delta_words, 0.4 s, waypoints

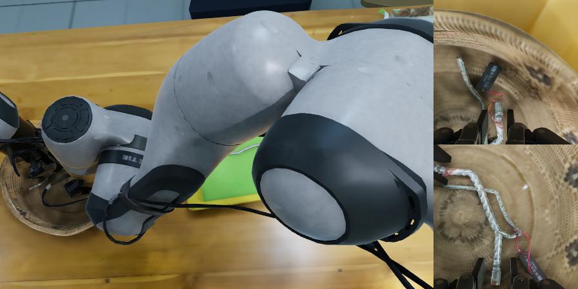R -277 825 416, -14 97 21, 83 0 55, 31. L -395 825 471, 23 97 11, -44 0 90, 24. Camera 848, -5 85 52, 100 6 0

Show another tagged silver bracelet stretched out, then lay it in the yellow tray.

R left 2 down 5 away 1 tipaway 0 close 3 L left 1 down 4 away 4 tipaway 0 close 3
